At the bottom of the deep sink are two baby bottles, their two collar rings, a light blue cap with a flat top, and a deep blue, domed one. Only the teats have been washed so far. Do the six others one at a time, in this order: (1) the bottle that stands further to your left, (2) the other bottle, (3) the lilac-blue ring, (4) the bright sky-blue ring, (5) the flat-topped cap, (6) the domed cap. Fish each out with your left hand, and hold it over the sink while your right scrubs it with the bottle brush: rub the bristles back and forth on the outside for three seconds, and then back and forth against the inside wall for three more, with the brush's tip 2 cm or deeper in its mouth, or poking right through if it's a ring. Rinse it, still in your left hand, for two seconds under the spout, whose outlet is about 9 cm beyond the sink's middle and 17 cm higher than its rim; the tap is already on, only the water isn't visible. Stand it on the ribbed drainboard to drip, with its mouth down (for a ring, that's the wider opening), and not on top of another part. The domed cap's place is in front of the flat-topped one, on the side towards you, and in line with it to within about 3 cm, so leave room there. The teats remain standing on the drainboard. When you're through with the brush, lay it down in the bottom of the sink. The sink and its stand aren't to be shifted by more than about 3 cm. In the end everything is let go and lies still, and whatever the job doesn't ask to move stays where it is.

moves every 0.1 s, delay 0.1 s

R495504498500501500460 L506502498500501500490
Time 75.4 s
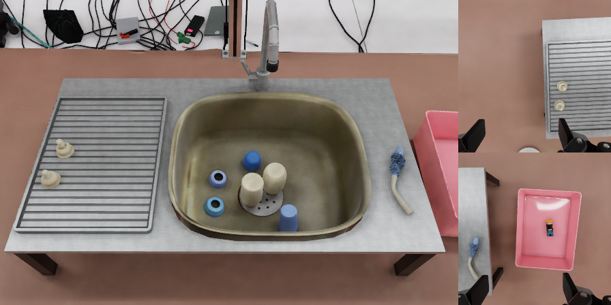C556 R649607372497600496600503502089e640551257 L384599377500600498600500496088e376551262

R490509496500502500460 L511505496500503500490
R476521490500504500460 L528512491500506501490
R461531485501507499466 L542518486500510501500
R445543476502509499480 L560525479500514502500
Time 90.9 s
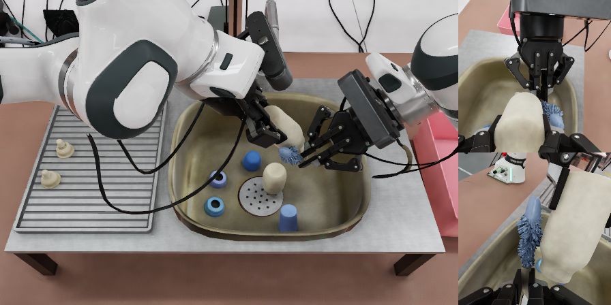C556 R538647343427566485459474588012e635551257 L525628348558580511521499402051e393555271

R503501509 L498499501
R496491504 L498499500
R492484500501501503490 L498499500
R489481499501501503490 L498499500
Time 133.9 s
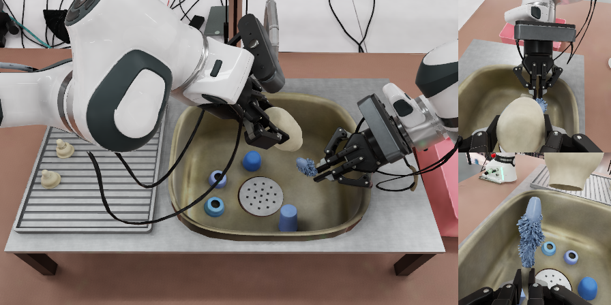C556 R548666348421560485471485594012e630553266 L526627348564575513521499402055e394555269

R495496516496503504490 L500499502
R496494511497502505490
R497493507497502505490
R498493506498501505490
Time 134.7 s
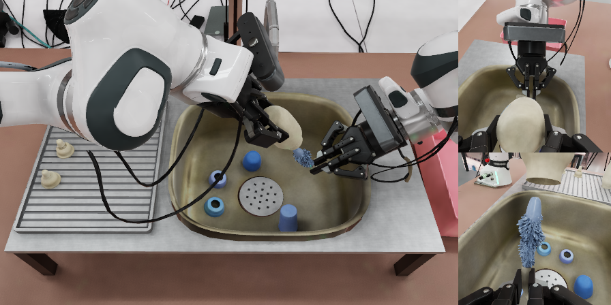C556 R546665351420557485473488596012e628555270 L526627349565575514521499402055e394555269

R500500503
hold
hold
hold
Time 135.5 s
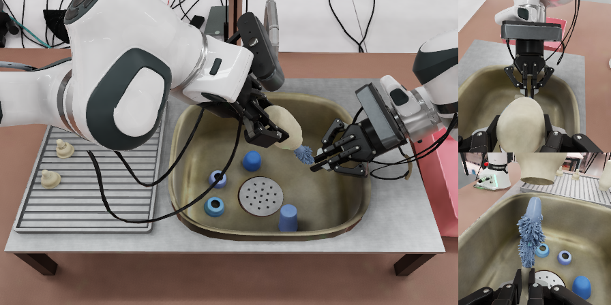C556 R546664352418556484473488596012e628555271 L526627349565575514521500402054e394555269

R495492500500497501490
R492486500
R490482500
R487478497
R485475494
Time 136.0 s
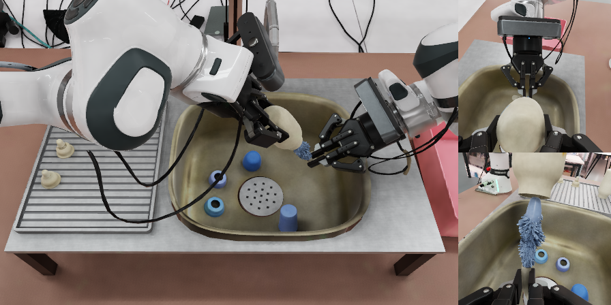C556 R544661353417554483472486595012e628555271 L526627349565575513521499402054e394555269

R482470489
R482466486
R485467484499501497490
R489469485499501497490 L502501498
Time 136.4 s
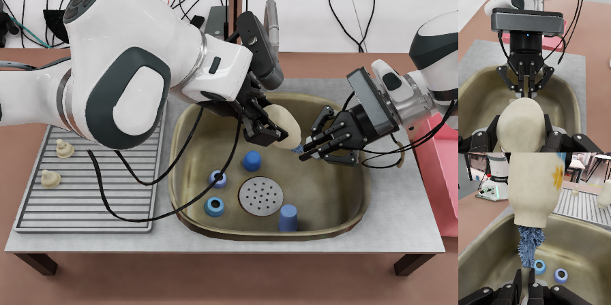C556 R538652352416552482471486595012e628554269 L526627349564575514521499402055e393555269

R497482488500501496490 L502500498
R503495491500501495490 L502500499
R510509494500501495490
R515519495500501495490
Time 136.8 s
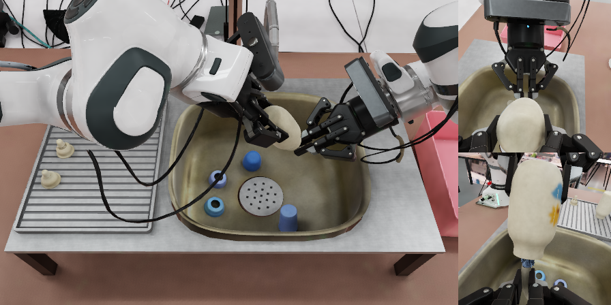C556 R536648350416551482471486595012e630553266 L526627349564575513521499402055e394555269

R517522497500501495490
R518523499500501495490
R512515499501501496490
R507507498501500496490
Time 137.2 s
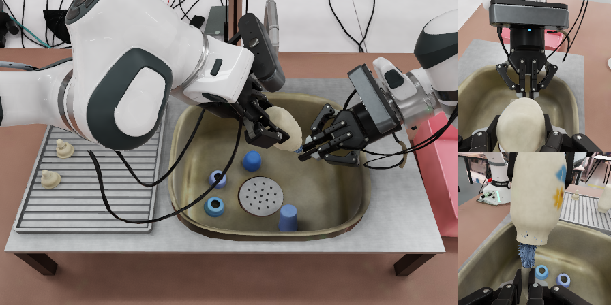C556 R538652350417552482472488595012e630553266 L526627349565575513521499402055e394555269

R499496497501500497490
R495488496501500497490
R492483495501500497490
R490480494501500496490
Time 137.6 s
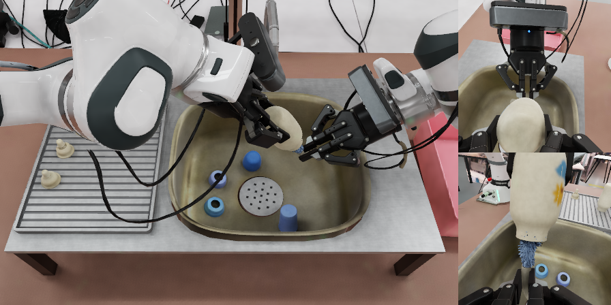C556 R538651350417552482472487595012e629554267 L527627349565575513521499402055e394555269

R495486493500500496490
R500493493500501496490
R508506495500501496490
R513515496500501495490
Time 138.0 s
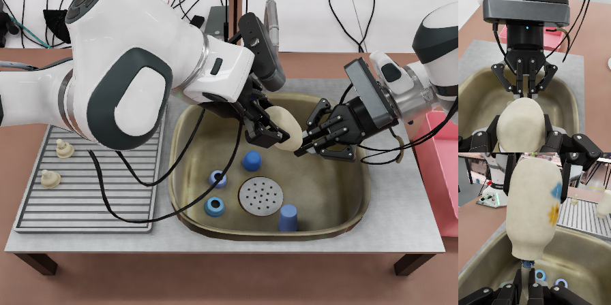C556 R536648350416552482471487595012e630553266 L527627349565575513521499402055e394555269

R516520497500501496490
R518523499500501496490
R514518499501500496490
R509512498501500496490
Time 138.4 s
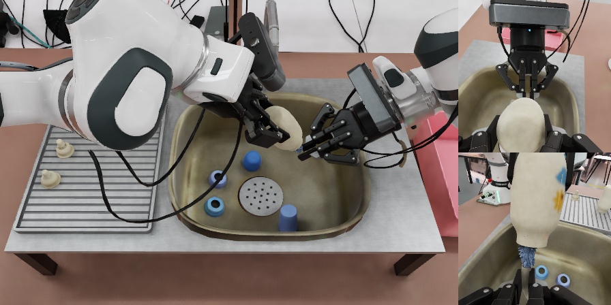C556 R538651350417552482472488595012e630553266 L527627349565575513521499402055e394555269

R501500497501500497490
R496491496501500497490
R493484495501500497490
R490480493501500497490
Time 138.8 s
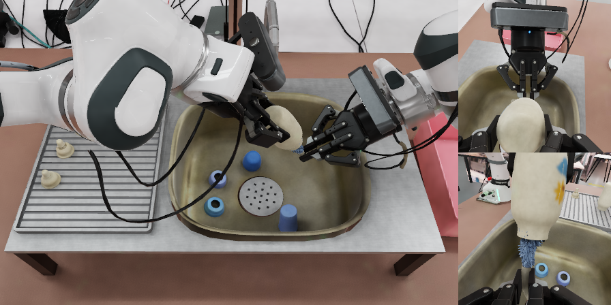C556 R538651350417552482472487595012e629554267 L527627349565575513521499402055e394555269

R493483493500500497490
R497489493500501496490
R505501494500501496490
R510510495500501496490
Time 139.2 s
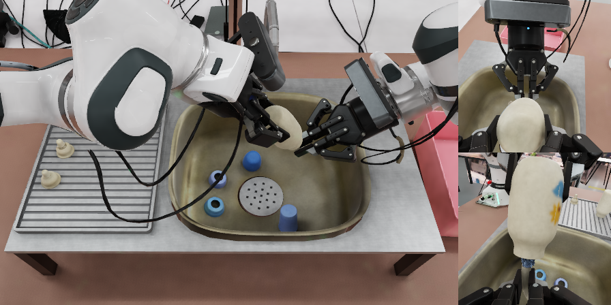C556 R536648350416552482471486595012e630553266 L527627349565575513521500402055e394555269

R514517496500501496490
R517522498500501496490
R515520499501501496490
R512516498501500496490
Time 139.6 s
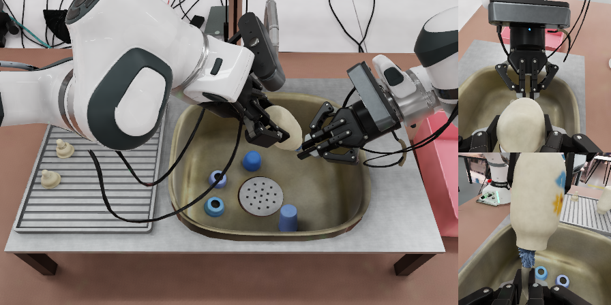C556 R538651350417552482472487595012e630553266 L527627349565575513521499402055e394555269

R504505497501500497490
R499496496501500497490
R494488495501500497490
R490481494501500497490
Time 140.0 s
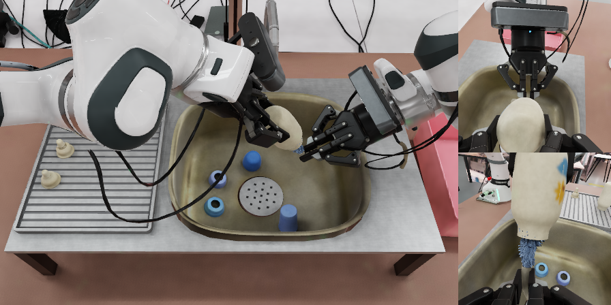C556 R539652350417552482472487595012e629553266 L526627349565575513521499402054e394555269

R491482493501500497490
R494485492500501496490
R502496493500501496490
R508506495500501496490
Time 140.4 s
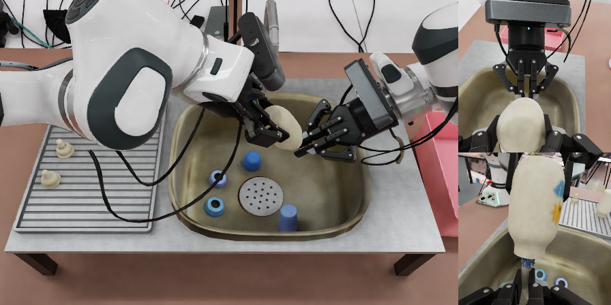C556 R536648350416552482471486595012e630553266 L526627349565575513521499402054e394555269

R513515497500501496490
R517521498500501496490
R517521499500501496490
R514520499501500496490
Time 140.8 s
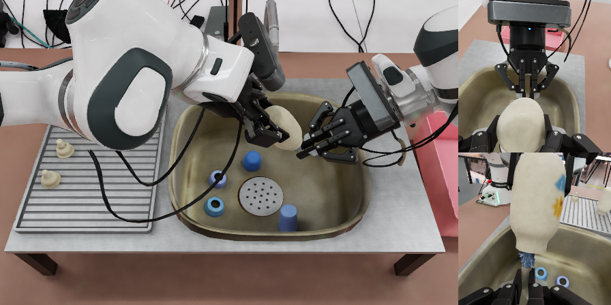C556 R538650350416552482472487595012e630553266 L526627349565575513521499402054e394555269

R507510497501500497490
R501500496501500497490
R496490495501500497490
R492482494501500497490
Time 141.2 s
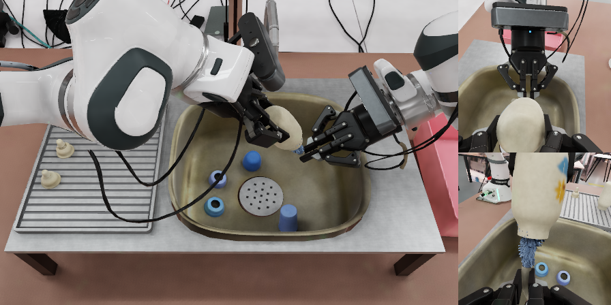C556 R539652350417553482472488595012e629554267 L526627349565575513521499402054e394555269

R491481493501500497490
R492481492500500497490
R499491493500501496490
R505501494500501496490
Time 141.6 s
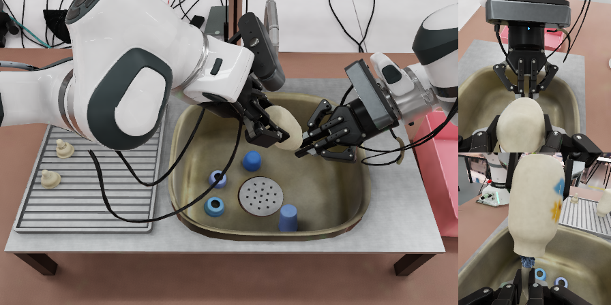C556 R536648350416552482471486595012e630553266 L526627349565575513521499402054e394555269

R511511496499501496490
R515519497499501496490
R517523500500501496490
R517524503500500496490
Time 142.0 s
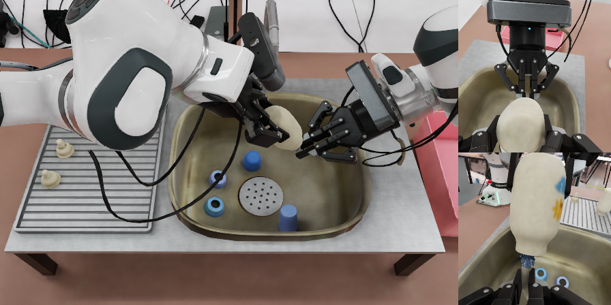C556 R538650350416552482472487595012e629553266 L526627349565575513521499402054e394555269

R518529505501500496490
R519531506501500497490
R520533505
R520533504
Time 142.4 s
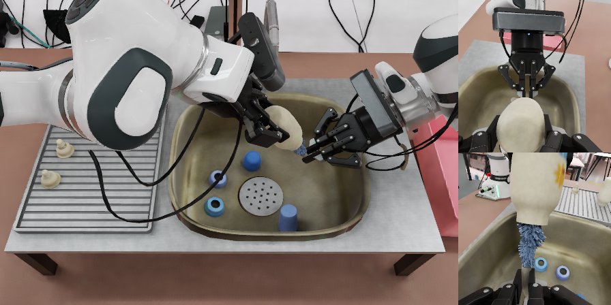C556 R542657352417553483472487595012e629554269 L526627349565575513521499402054e394555269

R516526502
R512519500
R507510498
R504504497
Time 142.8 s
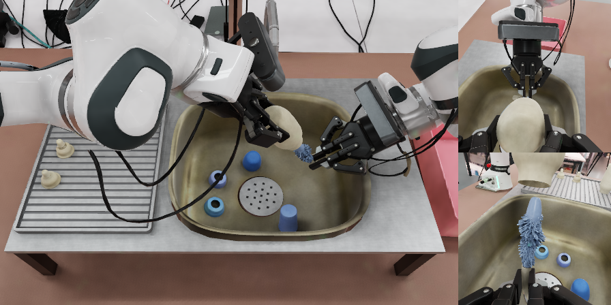C556 R546665353418555483471487595012e627556273 L526627349565575513521499402054e394555269

R503500497
R502499497
R502499497
R502499497
R502499498
R502498498
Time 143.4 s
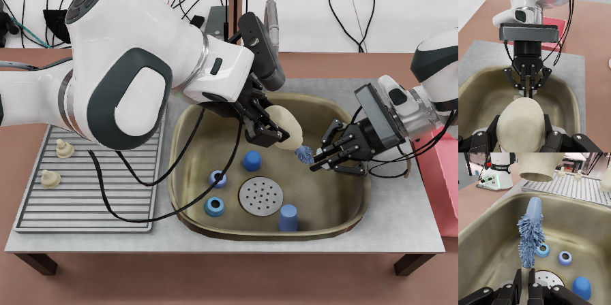C556 R547666353418555483471488595012e627556273 L526627349565575513521500402054e394555269

R501497498
R501497499
R500497499
R500497499
R500498499
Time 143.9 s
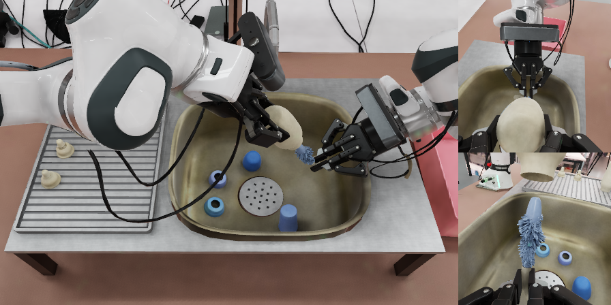C556 R547666353418555483472487595012e627556273 L526627349565575513521500402054e394555269

hold
hold
hold
hold
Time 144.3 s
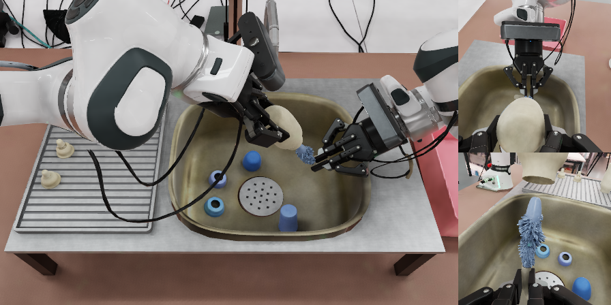C556 R547665352418555483472487595012e628555272 L526627349565575513521500402054e394555269

hold
R503505501
R506508502
R514499502499503495490
R522489502499506492490
R529468500498510486490 L503505499
R534449496497513481490 L506509498499499501490
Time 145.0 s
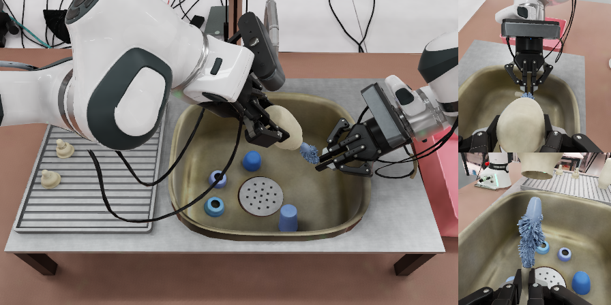C556 R550665353419557485474490596012e629555270 L526627349565575513521500402054e394555269

R540437490498516478490 L515521497497498503490
R545434486499518478490 L526531497496496503490
R546450481499517480490 L537546505494490502490
R546468479499516482490 L546558515493485501490
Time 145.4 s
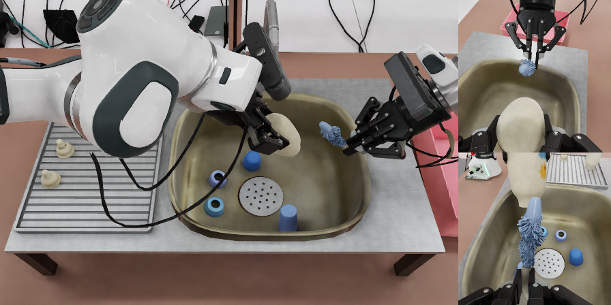C556 R563645350432573493489499599012e640551251 L528634348559579516527499404054e396557273

R537487484500512486490 L534553538497477496490
R528499490500509488490 L520544558502471493490
R517504497500506492490 L499524569507469490490
R509505502501504494490 L483506571510469490490
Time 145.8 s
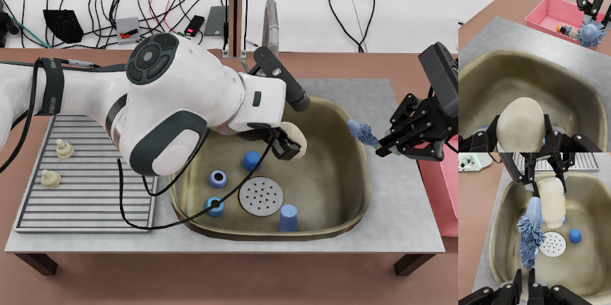C556 R572640344438579498497501600012e646552237 L532647359556577530549498413054e403561279

R505504506501503495490 L479493560510474490490
R503503507501502495490 L479489548510478491490
R503502507502502495490 L487493531507485494490
R502502507502502495490 L495499518505491496490
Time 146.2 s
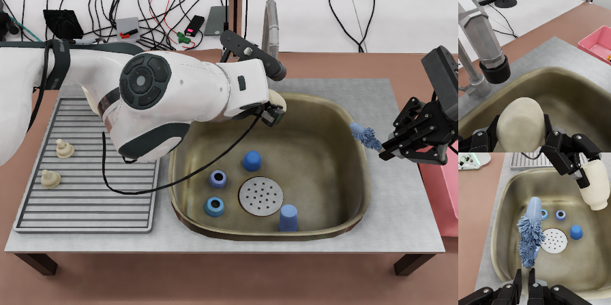C556 R573641344439579498498501600012e647552236 L524645379551568554573500431054e409563278

R501501506501502496490 L503505507503497498490
R501500504 L508508502
R501499504 L509509499
R500498503 L509509499
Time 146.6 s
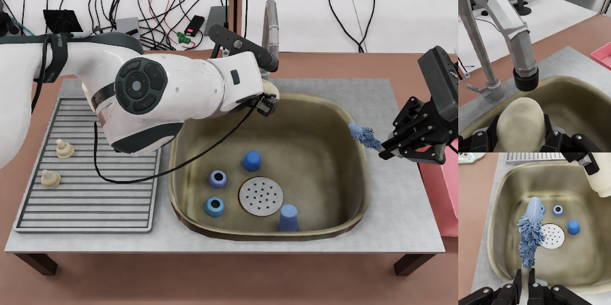C556 R574642345442582500500500600012e646552236 L521643383549565558577499437054e411563276

R500498503 L509508498
L509507498
L508507499
L506505500
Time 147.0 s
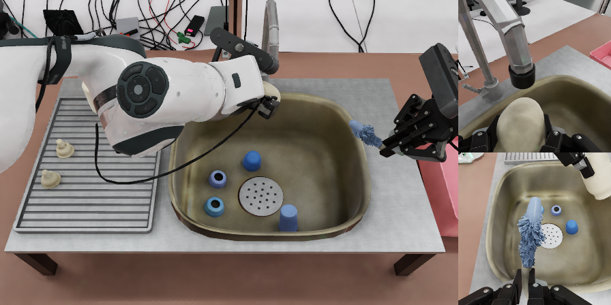C556 R574641345442582501501500600012e646552236 L522644382549565558577499436054e412563276

L504501502
L503498503
L502496503
L501497502
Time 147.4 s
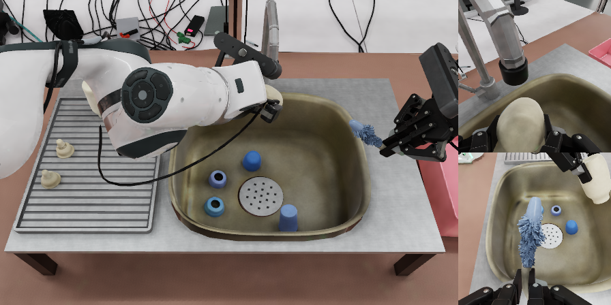C556 R574641345442582501501500600012e646552236 L523645382550564558576500435054e413564276

hold
hold
hold
hold
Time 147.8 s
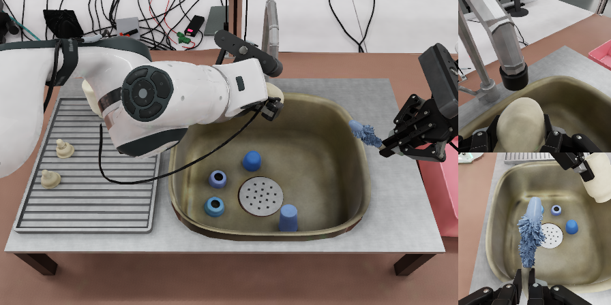C556 R574641346443582500501500600012e646552236 L524645382550564558576500435054e413564276

hold
hold
hold
hold
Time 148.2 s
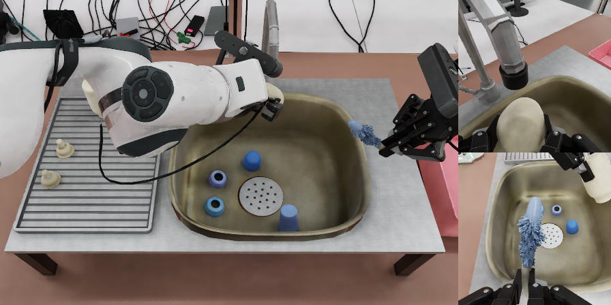C556 R574641346443582500500500600012e646552236 L524645382550564558576500435054e413564276

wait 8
L493500501498500502490
L486500502496501504490
L467499506491503509490
L450497509487505513490
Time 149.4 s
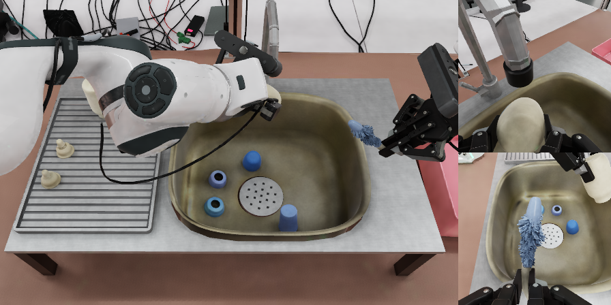C556 R573641346443582500500500600012e646552236 L522647383547567557577500436054e411564277

L428493511483508517490
L415491511481510519490
L410492509480510519490
L412493506480510518490
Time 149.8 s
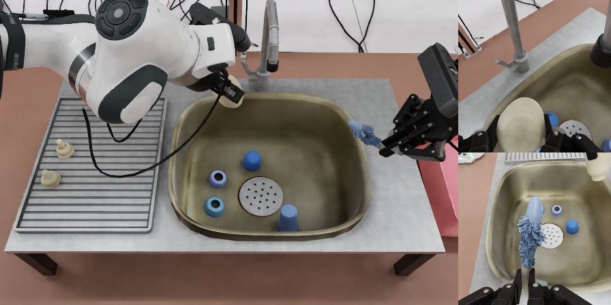C556 R574641346443582500500500600012e646552236 L495646391532586539574504432054e400560281

L416496504482509515490
L420497504483509513490
L424499503485509510490
L427500504486508508490
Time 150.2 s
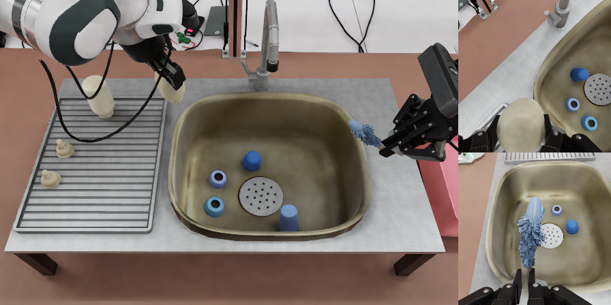C556 R574641346443582500500500600012e646552236 L470645394517596524570505429054e393558281

L449511501490507505490
L471522498493506501490
L493529495496506499490
L504533493497505498490
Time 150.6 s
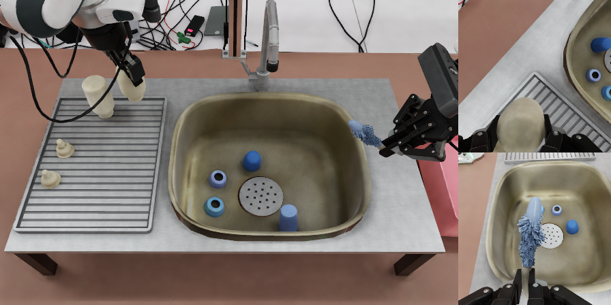C556 R574641346443582500500500600012e646552236 L451648397509598515568505426054e390558283

L508529494498505497490
L508524496499504496490
L508518496500504496490
L508514496500504496490
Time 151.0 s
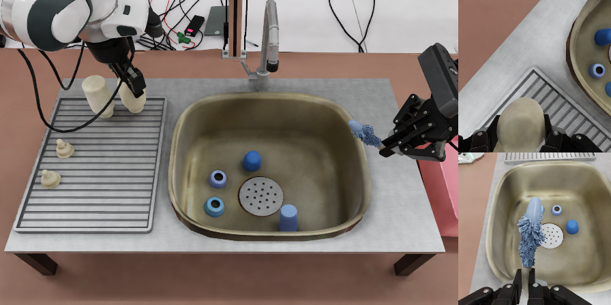C556 R574641346443582500500500600012e646552236 L451656397508599512567504426054e391560285

L508510496500504496490
L508507496500504496490
L508505496500504496490
L508504496500504496490
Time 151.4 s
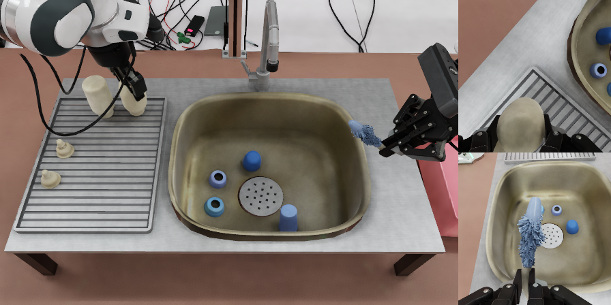C556 R574641346443582500500500600012e646552236 L451657396508599512567504426054e392560285

L508504496500504496490
L507504496500504497490
L504503497500503498490
L502501498
